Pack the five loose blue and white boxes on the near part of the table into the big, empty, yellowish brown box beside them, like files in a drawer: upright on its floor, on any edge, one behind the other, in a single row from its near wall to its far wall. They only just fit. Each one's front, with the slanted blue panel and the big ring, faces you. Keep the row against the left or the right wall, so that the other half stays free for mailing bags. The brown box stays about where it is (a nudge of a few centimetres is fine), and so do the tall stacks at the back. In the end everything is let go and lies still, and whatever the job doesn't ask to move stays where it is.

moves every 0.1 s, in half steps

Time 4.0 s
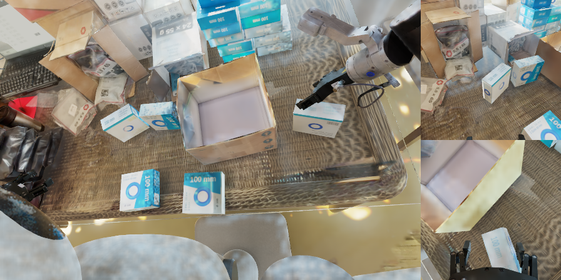C563 R522638326450584521564519575070e574595236 L340624283531558576593500463069e349591159

hold
R498500500e500500502
R496502502500498498500e500500504
R490504501500494498500e497498508
R482506500500492498500e497496512
R480508502500490496500e497494514
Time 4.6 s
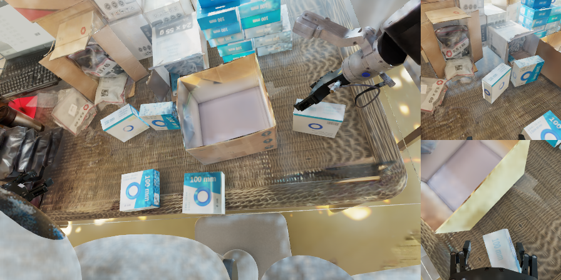C563 R521640326451585519561518577070e573594238 L340624283531558576593500463069e349591159

R478508502502488496500e496492518
R476506502503486494500e496490520
R476508502501484492500e496486522
R476508502501482492500e494482526
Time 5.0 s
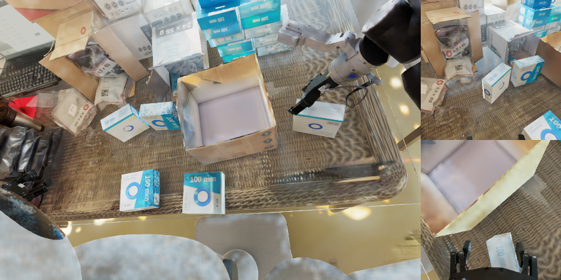C563 R516642325453587514554515583070e572592242 L340624283531558576593500463069e349591159

R480506502503484490500e494480522
R486506501503484488500e496476520
R490508499503482486500e494472522
R496506500503484486500e494468520
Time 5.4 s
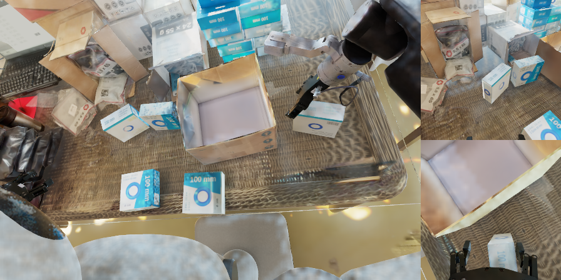C563 R515645325459591510546511588070e572587245 L340624283531558576593500463069e349591159

R502504500501484484500e494466518
R510502501501486484500e495464516
R516500501503488484500e495464512
R522498502503490484500e496464506
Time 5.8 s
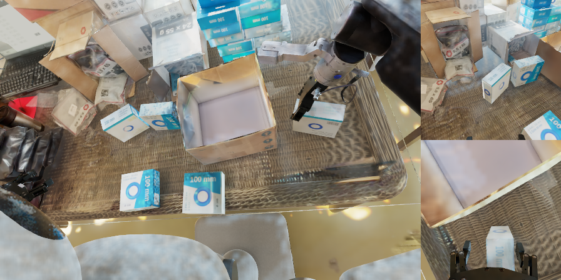C563 R517647324469595507538506592070e571580248 L340624283531558576593500463069e349591159

R526498500501490484500e496464506
R528498500501492484500e496464504
R532496499501494486500e496468500
R530494499501494488500e498470496
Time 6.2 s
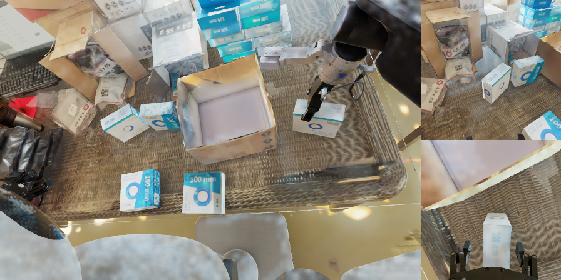C563 R523647323478597505534502594070e570574248 L340624283531558576593500463069e349591159

R528494498501496490500e498474496
R524494500501498492500e498480496
R518494502503498494500e498486496
R512496501e498490498
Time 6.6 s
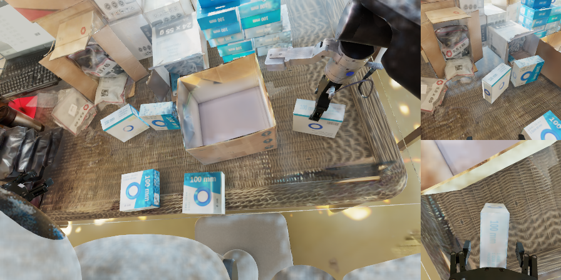C563 R528647323483598506532500595070e570571247 L340624283531558576593500463069e349591159

R504498500e500494500
hold
hold
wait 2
R502512500498500498500
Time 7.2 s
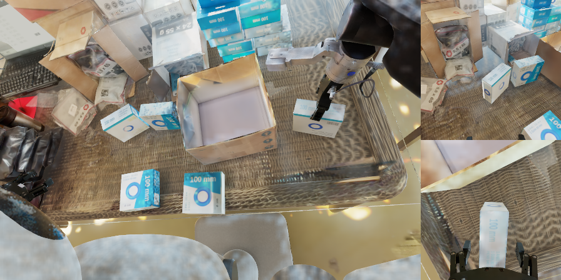C563 R528647323483598506532500595070e570570247 L340624283531558576593500463069e349591159

R504524498498500496500
R506532497
R504532494498500496500
R504530494
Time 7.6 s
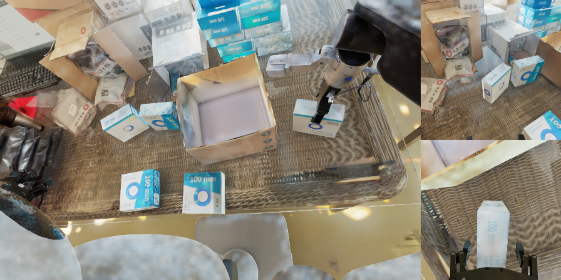C563 R529652323486599506532499595070e570571248 L340624283531558576593500463069e349591159

R504524494
R504522494
R504522496
R504516496
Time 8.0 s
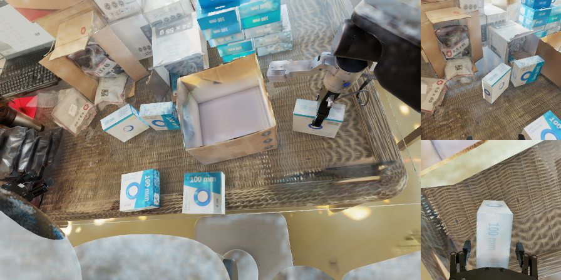C563 R530656323486599506532499595070e570572248 L340624283531558576593500463069e349591159

R504506496500500498460
R502502498500500498460
R502502498500500500460
R502502500500502500460
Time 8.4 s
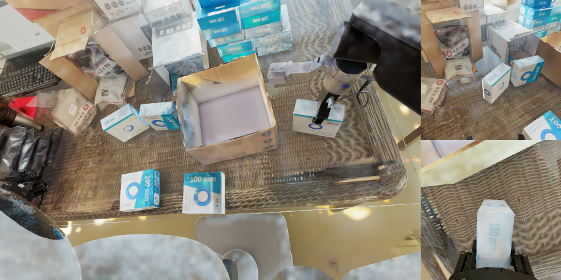C563 R530656322487599506532499595046e570572248 L340624283531558576593500463069e349591159

R502502500500502500460
R502500500500500500460
R502500500500500500460
R502488500
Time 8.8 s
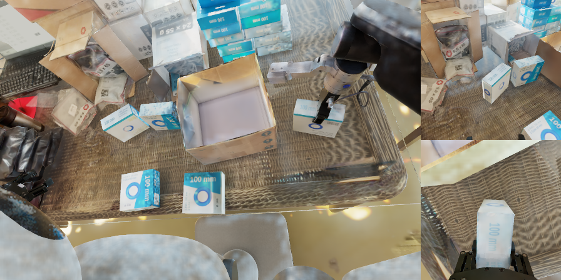C563 R530656322487599505532499595046e570572248 L340624283531558576593500463069e349591159

R500476500
R500474502
R498472502
R498468502
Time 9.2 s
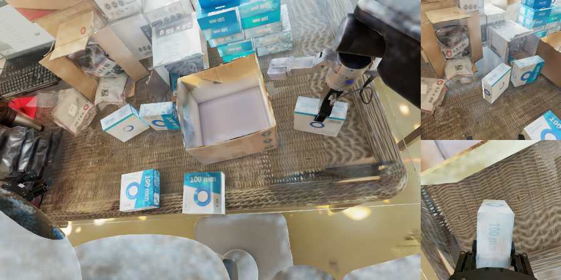C563 R530652322487599505532500595046e570571247 L340624283531558576593500463069e349591159

R498466504
R498472504
R498484504
R498492504
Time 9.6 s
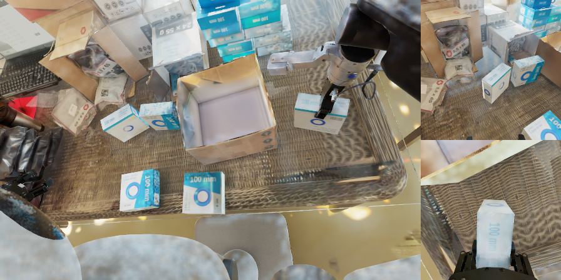C563 R530648322487599505532499595046e570570247 L340624283531558576593500463069e349591159

R498496502
R498496502
R498496502
R498496502
R498496502
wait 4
R503500506502498498490e500500500
